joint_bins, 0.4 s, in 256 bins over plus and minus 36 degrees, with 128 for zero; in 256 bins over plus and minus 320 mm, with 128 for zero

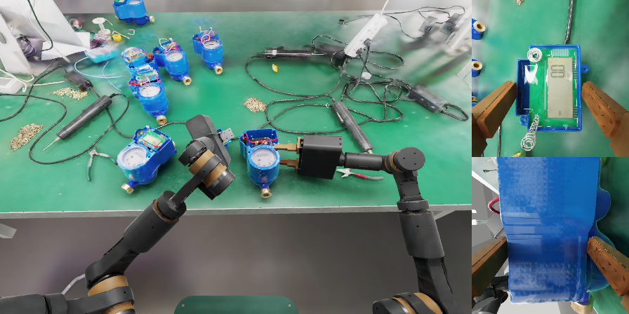R joints 138 -98 84 82 68 -76 -153, 553 -119 78, 22 96 -17, -3 -17 -99, 59. L joints -120 -118 144 -92 38 89 19, 619 58 62, 70 -8 -71, -67 -45 -60, 52. Base. Head 0 55. Camera 191 0 587, 57 0 -82, 0 -100 0

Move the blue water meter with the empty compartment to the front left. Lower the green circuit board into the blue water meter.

128 131 124 128 132 132 128 62 128 127 128 127 128 129 129 152 128 128 128 128 128
